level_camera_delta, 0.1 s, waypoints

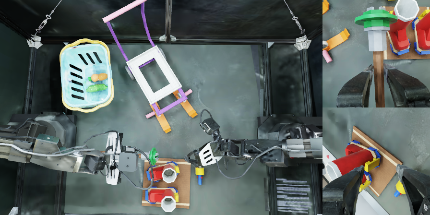R 103 769 -66, -64 76 -12, 71 65 27, 50. L -102 695 -60, 60 80 -1, -1 0 -100, 12. Camera 866, -1 99 15, 100 1 0

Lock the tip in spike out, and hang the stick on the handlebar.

R506512496517470495501 L499500499500499500488
